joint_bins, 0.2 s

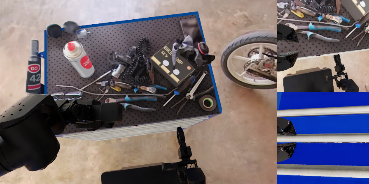R joints 2 -15 40 -49 51 16 -43, 383 -227 -356, 96 0 -27, 27 -1 96, 16. L joints 64 132 72 -120 58 50 -41, 422 75 69, 4 -38 -92, -99 12 -9, 20. Camera 308 -14 761, 27 -2 -96, -13 -99 -2

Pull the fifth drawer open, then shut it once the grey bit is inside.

126 126 136 129 120 130 124 0 136 148 124 165 111 107 111 56
